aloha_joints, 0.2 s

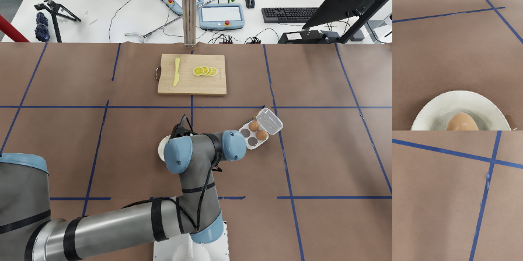R joints 83 -100 103 -88 134 -3, 424 -770 179, -4 -1 -100, 18 -98 0, 88. L joints -18 -151 -75 -57 -84 -149, 386 59 51, 18 57 -80, 95 -30 0, 43. Camera 226 -17 689, 35 -2 -94, -1 -100 1
[-0.306, -2.635, -1.310, -1.003, -1.459, -2.601, 0.49, 1.444, -1.746, 1.806, -1.544, 2.336, -0.048, 1.00]

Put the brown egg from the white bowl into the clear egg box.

[-0.308, -2.661, -1.430, -0.891, -1.407, -2.509, 0.37, 1.444, -1.746, 1.806, -1.544, 2.336, -0.048, 1.00]
